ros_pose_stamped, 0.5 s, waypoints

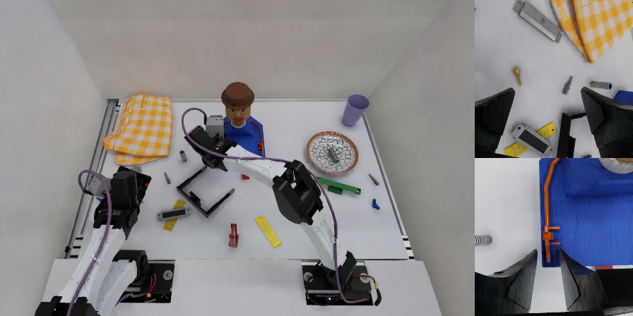R 415 86 90, 76 4 -64, 3 -100 -2, 30. L 255 346 103, 68 43 -59, 73 -45 52, 96. Camera -139 -17 935, 53 2 -85, 1 -100 -2
right_pose: {position: {x: 0.4153, y: 0.0862, z: 0.0901}, orientation: {x: -0.907, y: -0.009, z: -0.421, w: 0.015}}
right_gripper: {position: 0.0305}
left_pose: {position: {x: 0.2553, y: 0.3461, z: 0.1034}, orientation: {x: 0.721, y: 0.525, z: 0.451, w: 0.032}}
left_gripper: {position: 0.0960}

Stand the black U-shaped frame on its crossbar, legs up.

right_pose: {position: {x: 0.3486, y: 0.0915, z: 0.0967}, orientation: {x: -0.964, y: 0.066, z: -0.243, w: 0.090}}
right_gripper: {position: 0.0317}
left_pose: {position: {x: 0.2555, y: 0.3461, z: 0.1036}, orientation: {x: 0.721, y: 0.525, z: 0.451, w: 0.032}}
